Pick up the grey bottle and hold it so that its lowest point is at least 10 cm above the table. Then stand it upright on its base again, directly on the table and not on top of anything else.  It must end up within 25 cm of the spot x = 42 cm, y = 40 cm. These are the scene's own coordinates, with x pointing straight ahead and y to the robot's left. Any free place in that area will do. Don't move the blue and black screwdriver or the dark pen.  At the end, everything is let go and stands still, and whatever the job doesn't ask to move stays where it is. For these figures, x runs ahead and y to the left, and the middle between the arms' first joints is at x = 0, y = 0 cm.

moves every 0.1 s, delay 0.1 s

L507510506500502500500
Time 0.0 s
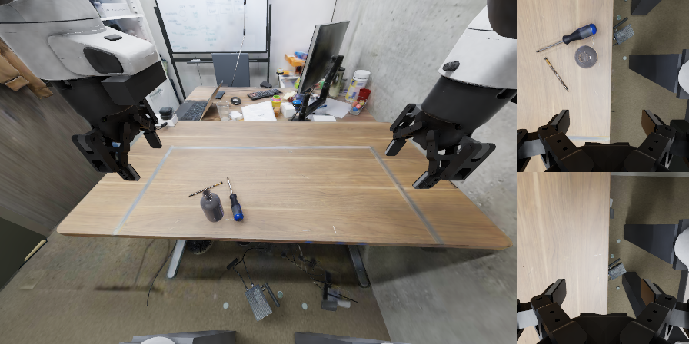C546 R569559308499600496498496400085e567472192 L443556312499600500497500400085e441473193

L515520512500503500500
L521533517500505500500
L525544519498505499500
L526551520497505499500
L520540515496503498500
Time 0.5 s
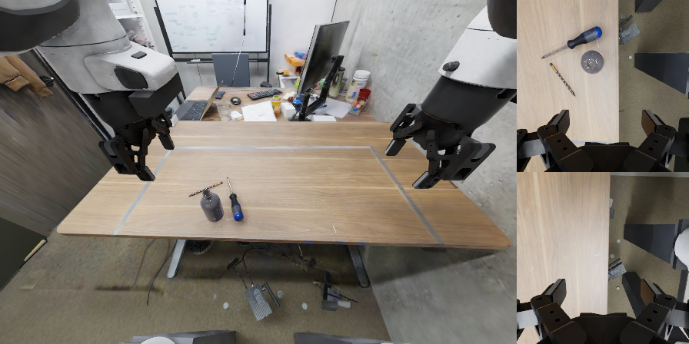C546 R569559308499600496498496400085e567472192 L447561316497600503492503400085e441471197

L519541514496503498500
L519542513497503497500
L521546514498504497500
L517538509498503498500
L516540508498503498500
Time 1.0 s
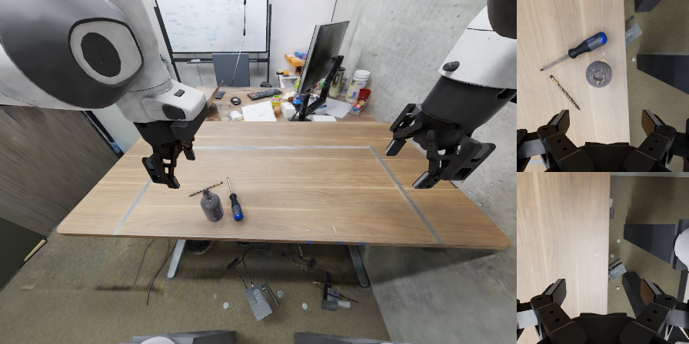C546 R569559308499600496498496400085e567472192 L453575321498600502487502401085e441466210

L514539507498503498500
L513538507498503498500
L512537505498503498500
L511533505497503498500
L509528504498502498500
